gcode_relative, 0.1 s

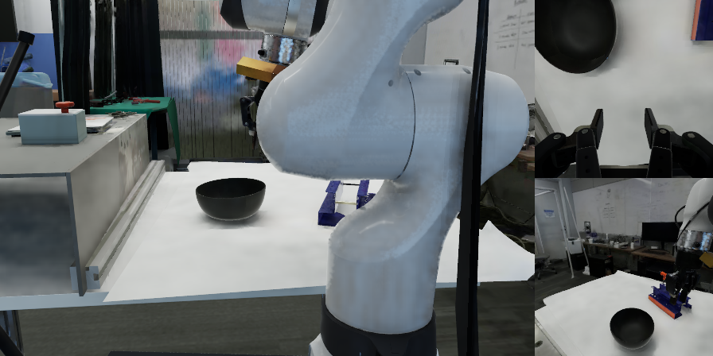R 485 141 190, 4 17 -98, -22 -96 -17, 47. Camera -444 99 358, 97 4 -25, 4 -100 0

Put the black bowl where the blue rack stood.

G91 G1 X0.0 Y-0.2 Z-0.3 A0.0 B0.0 C0.0 S46.5
